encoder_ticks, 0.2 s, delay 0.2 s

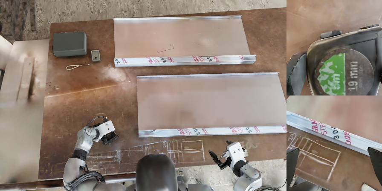R joints 14 -39 -69 -47 24 72 79, 171 -273 198, 72 36 -59, 41 -91 -6, 82. L joints -45 70 -44 13 -28 18 -56, 285 201 27, 18 -49 -85, -93 -36 1, 73. Camera 36 50 1126, 38 -2 -93, -4 -100 0
2207,1607,1265,1513,2319,2869,2943,82,1540,2849,1542,2198,1729,2254,1415,73

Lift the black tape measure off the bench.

2248,1592,1254,1522,2410,2845,2868,82,1674,2858,1728,1935,1395,2568,1888,32
